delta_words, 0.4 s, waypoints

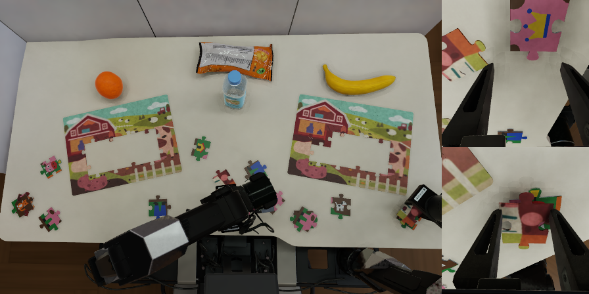R 444 817 -4, -1 100 -1, 73 0 -68, 44. L -25 816 -3, -3 100 -2, 12 -1 -99, 62. Camera 849, -5 98 19, 100 5 0

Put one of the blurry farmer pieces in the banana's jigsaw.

R left 49 up 11 away 51 tipaway 1 ccw 28 close 6 L left 128 up 10 away 17 tipaway 1 ccw 9 tipright 1 close 1
